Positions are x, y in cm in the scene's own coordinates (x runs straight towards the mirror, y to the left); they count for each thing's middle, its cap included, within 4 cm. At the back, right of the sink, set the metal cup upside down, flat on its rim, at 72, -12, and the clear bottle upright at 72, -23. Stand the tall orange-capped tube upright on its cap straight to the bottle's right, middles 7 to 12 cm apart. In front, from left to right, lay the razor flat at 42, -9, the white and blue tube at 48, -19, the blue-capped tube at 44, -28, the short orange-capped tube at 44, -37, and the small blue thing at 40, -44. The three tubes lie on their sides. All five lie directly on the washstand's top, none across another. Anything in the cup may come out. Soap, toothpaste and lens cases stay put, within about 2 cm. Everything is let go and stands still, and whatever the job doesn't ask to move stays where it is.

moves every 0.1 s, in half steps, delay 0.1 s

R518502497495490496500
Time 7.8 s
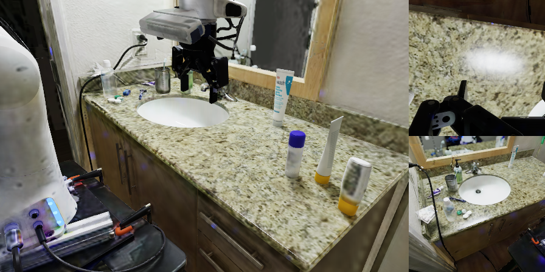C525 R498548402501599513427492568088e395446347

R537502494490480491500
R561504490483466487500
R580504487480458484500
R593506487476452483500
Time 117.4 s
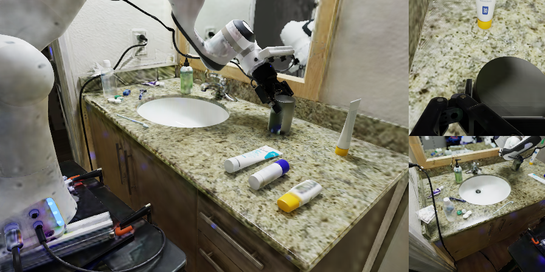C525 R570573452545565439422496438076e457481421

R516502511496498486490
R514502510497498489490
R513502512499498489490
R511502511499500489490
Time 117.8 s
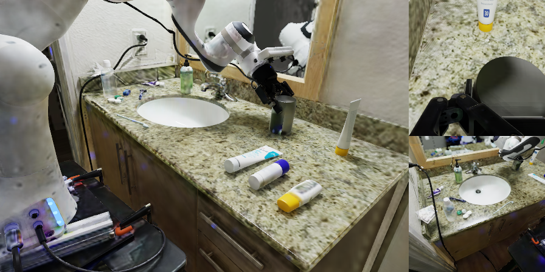C525 R571573452546564438422496438076e457482422

R511502511499500489490
R511502511501500490490
R511502511500498492490
R511502511500498492490
R511502511500498492490
R511502511500498492490
R511502511500498492490
R511502511500498492490
R511502511500498492490
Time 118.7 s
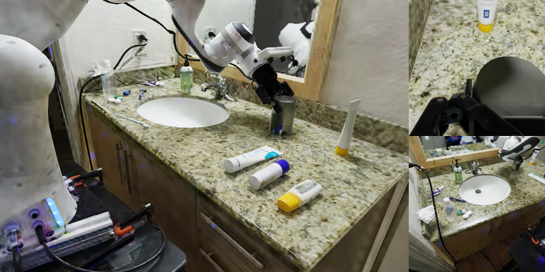C525 R571573452547563438422497438076e457482422

R509502511500498492490
R506502510
R504504507
R503504505
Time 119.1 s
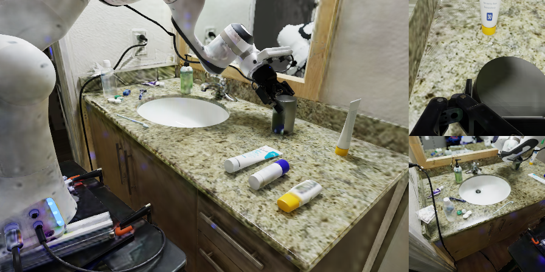C525 R572572453549561438422499437076e457483423

R501504502
R501504502
R501504502
R501504502
R501504502
R501504502
R501504502
R501504502
R501504502
R499504502
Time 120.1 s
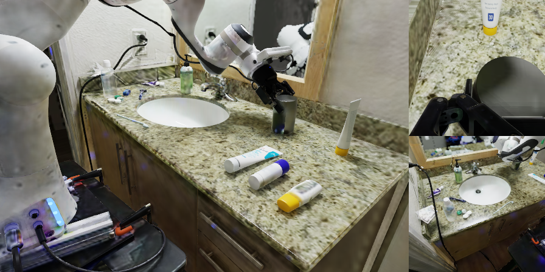C525 R572572453550561438422500437076e457483423

R498504499
R498504499
R498504501501500502514
R498502501501500502512
R486474513501500502512
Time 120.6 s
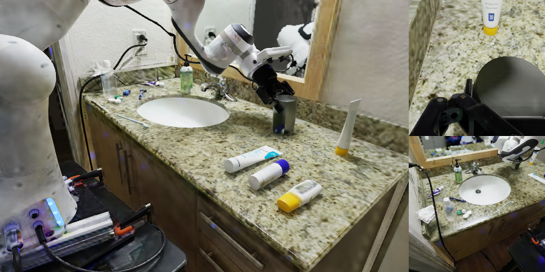C525 R572573454550561438422500437081e457483423

R475444522501502502506
R444416538511506497500
R411400550521512491500
R388406545526516491500
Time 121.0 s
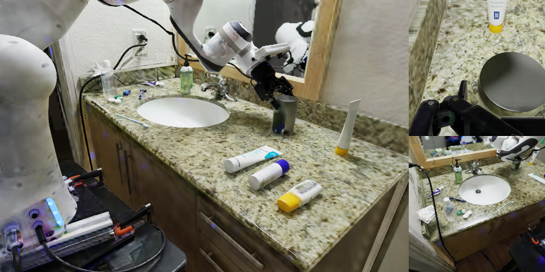C525 R570568460552562442422507437088e454481423

R376422534525518492500
R376440519522518496500
R378454512522518496500
R379460508522516496500
